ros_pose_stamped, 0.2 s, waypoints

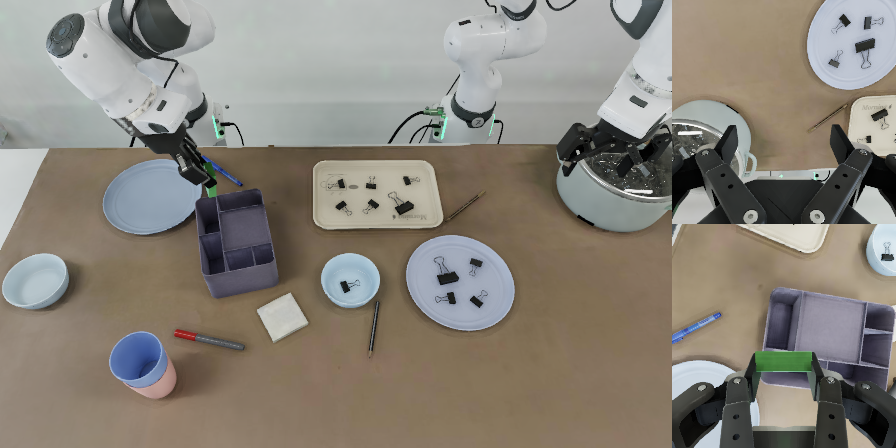R 421 -255 190, -6 38 -93, 93 35 8, 45. L 529 423 307, -6 3 -100, -7 -100 -3, 88. Camera 1041 -33 886, -58 3 -81, 3 100 2
right_pose: {position: {x: 0.4214, y: -0.2553, z: 0.1897}, orientation: {x: -0.553, y: -0.810, z: -0.142, w: 0.132}}
right_gripper: {position: 0.0445}
left_pose: {position: {x: 0.5290, y: 0.4235, z: 0.3066}, orientation: {x: -0.999, y: 0.037, z: 0.033, w: 0.016}}
left_gripper: {position: 0.0876}

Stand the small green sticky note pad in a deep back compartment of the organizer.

right_pose: {position: {x: 0.4507, y: -0.2764, z: 0.1658}, orientation: {x: -0.600, y: -0.750, z: -0.174, w: 0.217}}
right_gripper: {position: 0.0048}
